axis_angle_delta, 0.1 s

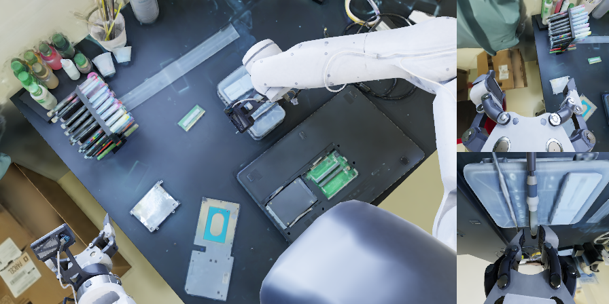R 450 -286 66, 6 -15 -99, 100 -6 7, 27. L 457 241 217, 80 -12 -59, -14 -99 1, 121. Camera 221 56 1264, 15 -14 -98, -67 -74 0

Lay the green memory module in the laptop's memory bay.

right position: 0.3 0.2 4.2; rotation: 0.99 -0.13 0.09 0.8; gripper: 2.7
